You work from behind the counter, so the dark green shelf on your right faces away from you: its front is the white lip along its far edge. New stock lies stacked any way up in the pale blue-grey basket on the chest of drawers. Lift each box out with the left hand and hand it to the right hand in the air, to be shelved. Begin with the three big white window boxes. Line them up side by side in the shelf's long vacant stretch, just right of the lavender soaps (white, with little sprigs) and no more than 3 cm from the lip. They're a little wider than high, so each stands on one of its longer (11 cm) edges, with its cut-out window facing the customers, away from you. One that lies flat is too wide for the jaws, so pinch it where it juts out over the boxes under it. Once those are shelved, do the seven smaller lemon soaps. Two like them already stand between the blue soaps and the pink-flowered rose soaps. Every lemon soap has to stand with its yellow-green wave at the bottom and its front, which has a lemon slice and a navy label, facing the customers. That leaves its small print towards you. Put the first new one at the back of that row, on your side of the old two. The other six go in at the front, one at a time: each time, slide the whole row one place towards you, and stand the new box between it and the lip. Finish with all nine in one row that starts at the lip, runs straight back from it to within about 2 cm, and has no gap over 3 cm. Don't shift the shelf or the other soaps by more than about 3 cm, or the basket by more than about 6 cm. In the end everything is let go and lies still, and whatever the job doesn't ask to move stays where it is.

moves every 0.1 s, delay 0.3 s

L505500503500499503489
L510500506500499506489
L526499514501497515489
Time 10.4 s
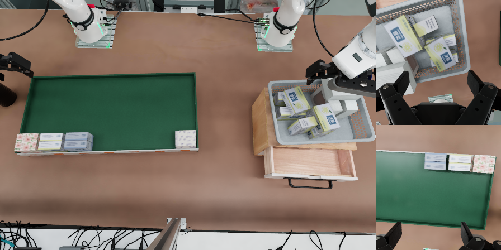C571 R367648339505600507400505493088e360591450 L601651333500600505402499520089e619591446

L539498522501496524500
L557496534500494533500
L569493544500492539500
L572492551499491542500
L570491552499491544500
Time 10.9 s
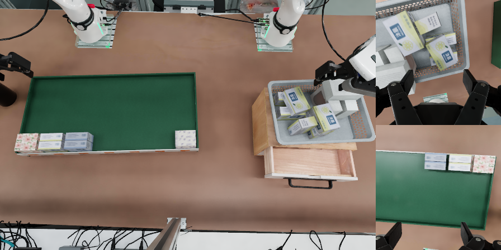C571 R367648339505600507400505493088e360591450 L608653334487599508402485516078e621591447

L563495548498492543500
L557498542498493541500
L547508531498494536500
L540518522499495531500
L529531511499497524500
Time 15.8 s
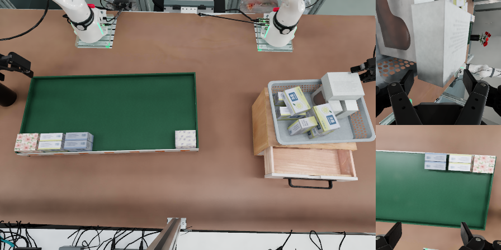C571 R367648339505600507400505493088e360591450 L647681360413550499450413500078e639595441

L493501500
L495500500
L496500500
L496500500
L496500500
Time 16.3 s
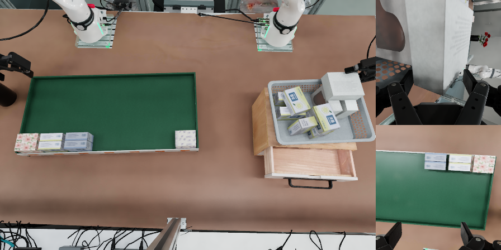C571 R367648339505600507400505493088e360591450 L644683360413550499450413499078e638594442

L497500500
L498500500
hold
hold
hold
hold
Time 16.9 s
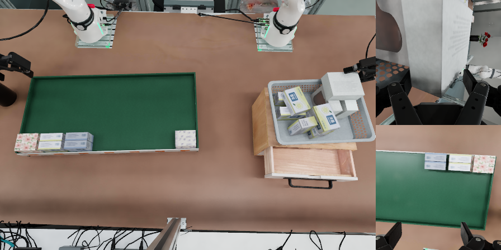C571 R367648339505600507400505493088e360591450 L643683360413550499450413500078e637594443

L501500500501499500460
L501500500501499500460
L501500500500500500460
L500500500500500500460
L501502500500500499460
L502505500501500499460
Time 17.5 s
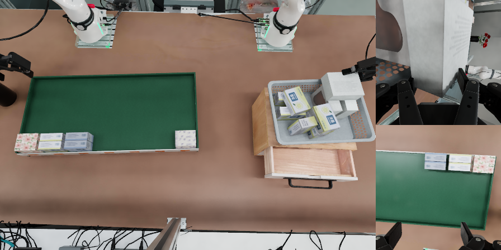C571 R367648339505600507400505493088e360591450 L642683360413549498451413499056e637594443

L502506500501500499460
L502506500501500499460
L502506500
L502506500
L502505500
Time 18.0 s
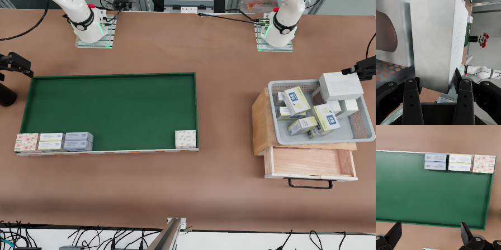C571 R367648339505600507400505493088e360591450 L642681360413549498451413499048e637593444

L503505500
R507501502500499498500 L503505500
R514502503500498496500 L503505500
R535506509500496489500 L502501500
R555510514501493484500 L502497500
R575514520501491478500 L497487501501502499490
R586515525500489475500 L491478502500503499490
R592515529499488472500 L475471505500508500490
R593515532499488471500 L461468508500513501460
R592514533499489471500 L440474512499519503460
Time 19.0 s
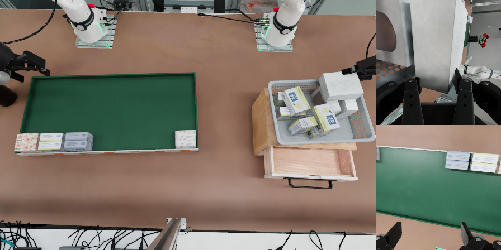C571 R383651341520597510403521487088e360591451 L642681360413549498451413499047e637593444

R591514533499489472500 L425483516499524503463
R590514533499489472500 L414489521499528505466
R590514532499489471500 L409491524499530505466
R590514531499490471500 L409491526498531506466
R590515529499490471500 L409490527497531507490
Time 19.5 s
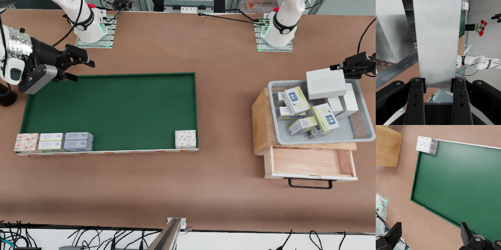C571 R418657350552584517420555474088e362591454 L624674361412547511453412507035e633592447

R590516526500490472500 L407491528497532508490
R591517524500490472500 L404492527497532509490
R592517521500490472500 L403493524498532510490
R593517520500490471500 L405495521499531510490
R588516518500490472500 L409496515499531510490
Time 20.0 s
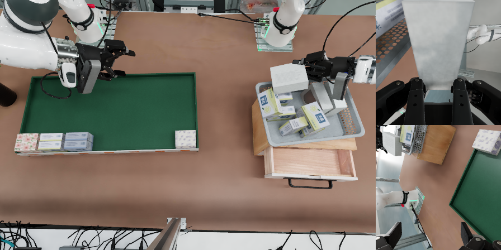C571 R453662361576560527450579465088e365591452 L591673368420544539462410522035e627592444

R584514516500491474500 L412495507498530511490
R572510510500492478500 L419493502498528511490
R563505505500494481500 L423492499499527511490
R547500500500496485500 L436491497500523511490
R534496497500497488500 L446490495501520511490
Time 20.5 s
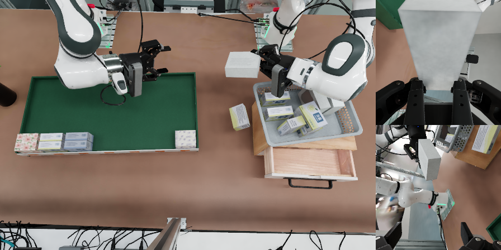C571 R485669371587531539484591462088e373597440 L555674379436541565477409535034e618594438

R520493496500498492500 L464489494502516510490
R511491495500499494500 L477488493502512508490
R507490496499500496500 L490487492502509507490
R506490497499500496500 L498486493502506506490
R505491498500500496500 L502486494502505506490
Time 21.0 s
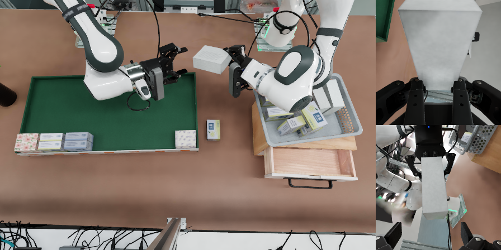C571 R499672373588519543499592462088e379603430 L531676382451540578490409540034e610600426

R505492498500500497500 L503486495502505506490
R504494499 L503487495502505505490
R503497499 L503487495502505505490
R502499499 L503489495501504505490
L502492495501503504490
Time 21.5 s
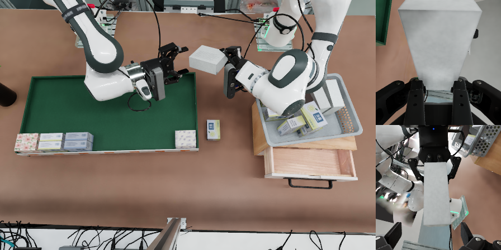C571 R500670373588518543501592461088e379604430 L529675381452539579492409540034e609602423

L501495496500502503490
L500497499
hold
L499500502
L500500503
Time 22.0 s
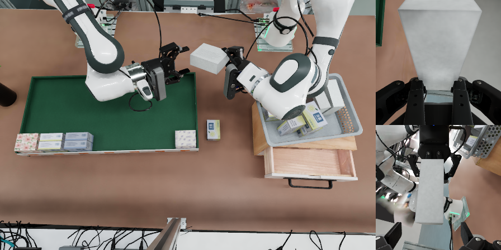C571 R501670372588517544502592461088e379604429 L530672379454535581498408539034e609604421

hold
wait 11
R502499500500498501500
R504499500500497502500
R510498498500492505500
R515499496500487508500
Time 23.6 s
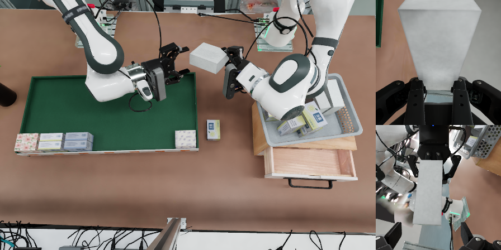C571 R501670372589516544502592461088e379604429 L530672380454535582499408539034e609604420

R521501494500482511500
R527503491500480513500
R530505489499479514500
R532507487499478514500
R529509487499480513500
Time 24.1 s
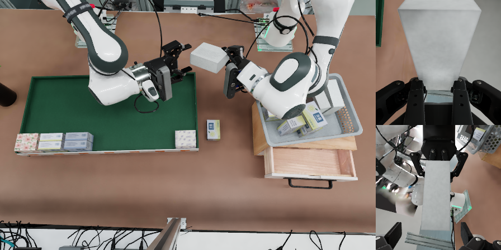C571 R503666373582520553503592461088e382608425 L530672380454535581498408539034e609604421

R526511487499482512500
R521513488499487510500
R516515490498491509500
R511515492497494507500
R507513496497497506500e520547492
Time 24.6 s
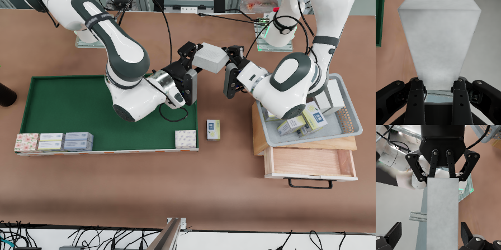C571 R511663371564528571502593462088e393628412 L530672380454535581498408539034e609604421

R505511499497498506500e513530497
R504510501497499506500e509517500
R504509504498499506500
R505505504498499504500
R504504503
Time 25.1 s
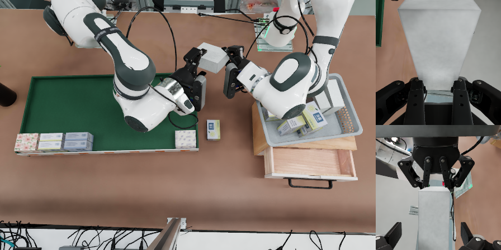C571 R514666368559530575501593462088e400646406 L530672380454535581498408539034e609604421

R502502501e502500501
Re499497501
R499498498e497494500
R499498497e497492500
R500498497e497490501
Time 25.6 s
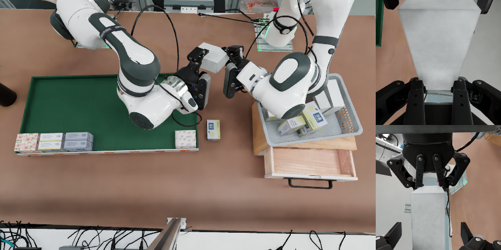C571 R515668369556535575497591460088e402650407 L530672380454536581498408539034e609604421

Re498489502
R502500502e499489503
R502501503e500489503
R501501503
R501499503e499489503
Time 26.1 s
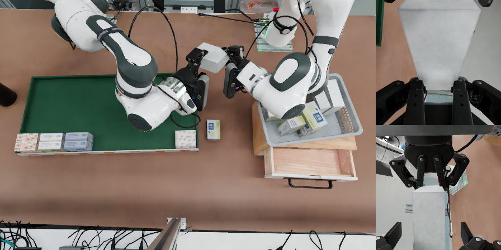C571 R514667368557534575498592460088e402651406 L530672380454536581498408539034e609604421

R501497503
R500497502e498489502
R499498501e498489502
R499498500
R499499500e498490502
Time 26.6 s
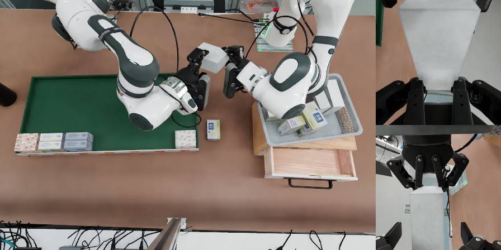C571 R515668368557534575497592460088e402651406 L530672380454536581498408539034e609604421

Re499492502
Re499492502
R498503499e499492502
R497504498e499493501
R497503498e499493502
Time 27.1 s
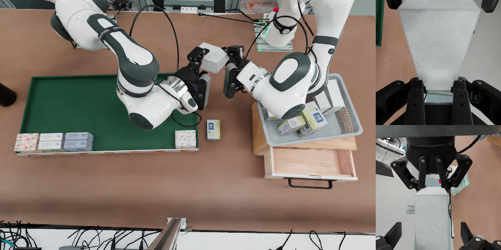C571 R515666369557533575498592461088e402650406 L530672380454536581498408539034e609604421

R498502498e499493502
hold
R501498501e500493502
R501498501e500493502
Re500493502
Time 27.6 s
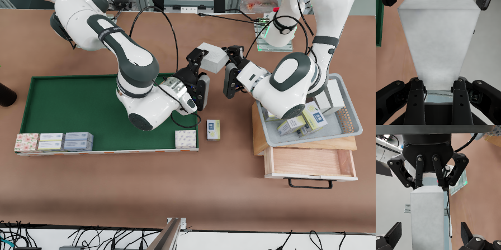C571 R514668368557534575497592460088e402650406 L530672380454536581498408539034e609604421

Re500494502
Re500494502
R500502498e500494502
Re497494500
Re497494500
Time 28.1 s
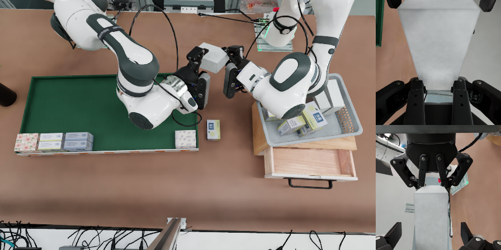C571 R515667369557534575498591460088e402649406 L530672380454536581498408539034e609604421

Re497494500
R501500500502501499460e495495499
R500502500501501500460e496494499
R500502501500500500460
R500499503500500500460
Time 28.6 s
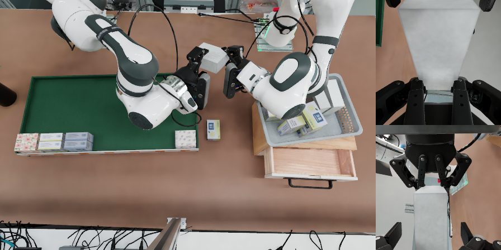C571 R515667369557534575498592460088e401649406 L530672380454536581498408539034e609604421

R500496502499500499460
R500497501499500499460
R499498501499500499460e498496500 L499497500
R499498501499499499460 L499498500
R500499501500499499460e501501500 L499498500
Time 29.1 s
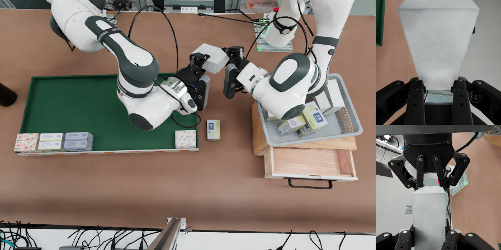C571 R515668369557534575497592461040e400649406 L530673380454536581498408539034e609604421

hold
hold
hold
L500499500501499500534
L500498500501499500534
L503497495501499500534
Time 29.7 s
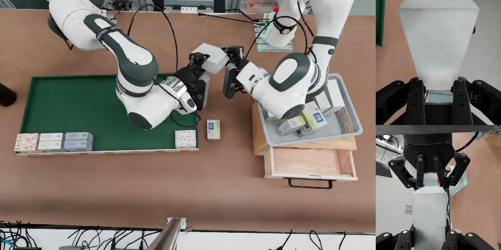C571 R515668368558534574497592460040e400647406 L530673380454536581498408540034e609604421

L505495491501499500527
R501500497 L513490478501498499515
R500500496 L520486467
R494503495497500502490e497496500 L536486459499494494500
R488507494495499503490 L548489455497490490500
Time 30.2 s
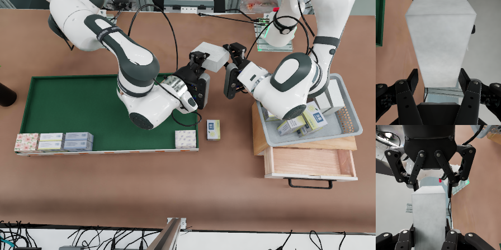C571 R515667370557533575499592461040e400647406 L531672379454536581498408540067e609604421

R471515491489497506490 L566496460494484481500
R455521487483495508490e480461504 L579502467491479474500
R438530477476492511490 L589505477488474469500
R426535471471490515490 L593505485486470466500
R424538463468490517490 L595506493484468464500
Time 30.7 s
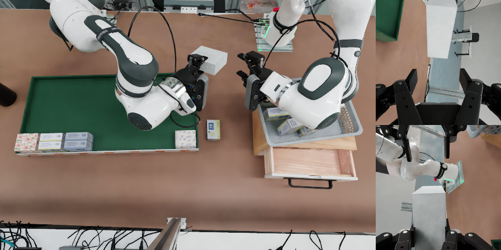C571 R512671367555539574497589455040e400648406 L545668364449542575486410541068e613605419

R428539458467489517490 L596507498484467464500
R436541450467489517490 L596509500484467464500
R445543442466489517490 L595511500485467464500
R455544433465489517490 L595513499485467464500
R461544426465489517490 L595514498485467465500
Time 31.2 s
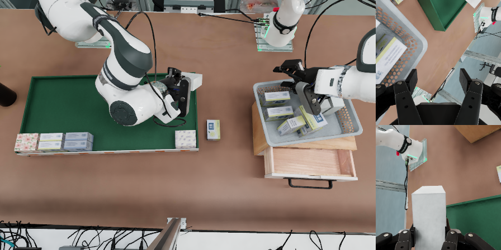C571 R490684354538571559492566425040e396640407 L580669352450573546438433540068e620596434

R465540426466489516490 L590513497485469467500
R469537426468489514490 L586511498486471468500
R473530436473491512490 L573509500488475473500
R473525445478492511490 L561508501489479477500
R475517460484494509490 L544506503492485482500
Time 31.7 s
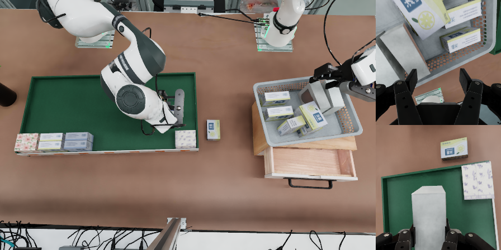C571 R475701329515596526495527404040e399639408 L615672345475596515405473515068e623590452

R477510471488496507490 L531505505493490486500
R481503482492498505490 L518502506495495491500
R482498489495499504490 L510501507496498493500
R483496493497499503490 L507500508497499495500
R483494495498499503490 L506499508497499495500
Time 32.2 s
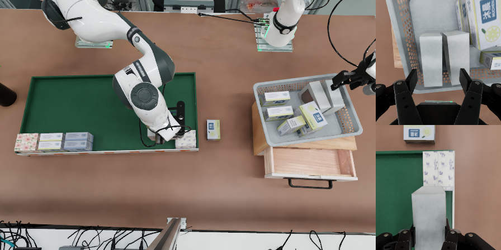C571 R472711313504600504501504400040e402642409 L634674343495600503400495493068e624589458

R483494495498499503490 L506499508497499495500
R483494495498500503490 L506499508497500495500
R484495497499500503490 L504500509498500496500
R488499502 L502500508
R492505505 L501501506
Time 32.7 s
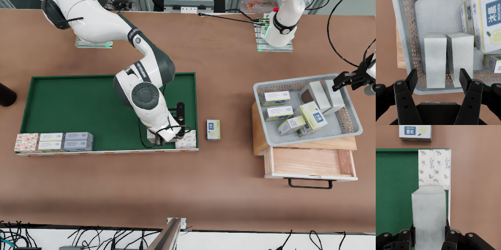C571 R471711311503600501502501400040e402641409 L635674342497600502400498492068e623589459

R496509507 L501501502
R498510506
R500508503 L500501497
R501503500 L500501497
R501499498 L500501497
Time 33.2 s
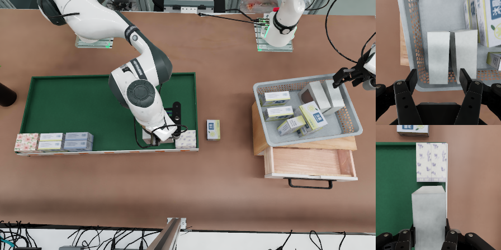C571 R467709311501600500502500400040e401638410 L636674345500600500400500492068e623589464

R501497498 L500501497
R501497498 L500501497
R501498498 L500501497
R501499498 L500501497
L500501497
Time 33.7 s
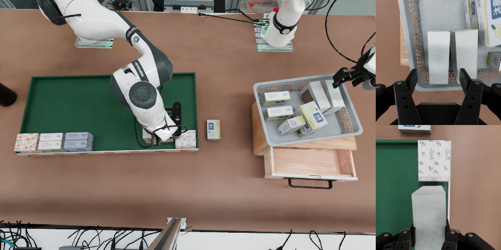C571 R467710311501600501503501400040e401638410 L636674345500600500400500492068e623589464

L500501497
L500501497
L500500497
L500499497
L500498497
R500502500 L500498498
